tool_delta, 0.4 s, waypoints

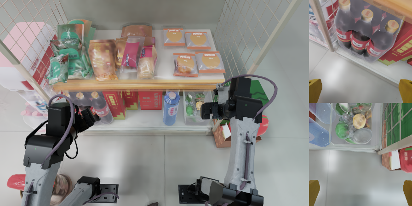R 256 625 370, -1 88 47, 100 0 2, 93. L -312 597 320, -24 67 70, 89 -14 44, 86. Camera 1048, -1 83 55, 100 1 0

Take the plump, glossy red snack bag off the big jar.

R500500500500500500501 L414378500540497466499
